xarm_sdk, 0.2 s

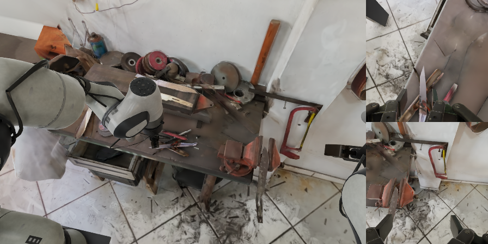R 345 -406 393, 47 0 -88, 1 -100 1, 88. L 434 145 113, 10 3 -99, 92 38 11, 42. Camera 0 -55 957, 53 11 -84, 20 -98 0
right.set_servo_cartesian([344.8, -406.4, 393.2, 179.6, -28.3, 0.9])
right.set_gripper_position(849)
left.set_servo_cartesian([433.7, 145.2, 112.7, 173.9, 0.3, 112.1])
left.set_gripper_position(403)

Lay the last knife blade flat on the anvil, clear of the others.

left.set_servo_cartesian([435.7, 145.6, 107.9, 174.1, 0.5, 112.4])
left.set_gripper_position(405)
